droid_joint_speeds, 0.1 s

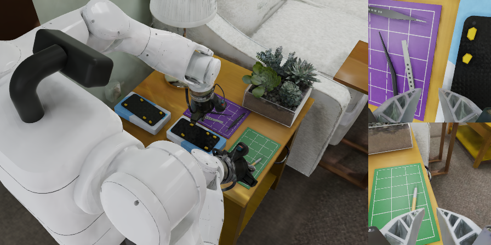R joints -97 -66 55 -109 46 23 -55, 432 -165 106, 75 -16 -64, -21 -98 0, 22. L joints 10 -81 37 -53 -54 41 -28, 545 80 65, 22 6 -97, -96 -18 -22, 21. Camera -199 -396 1089, 51 38 -77, 60 -80 0

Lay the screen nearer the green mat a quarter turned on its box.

[0.00, 0.00, 0.00, 0.00, 0.00, 0.00, 0.00, 0.78, -0.15, 0.04, 0.10, -0.23, 0.04, -0.08, -0.32, 0.80]
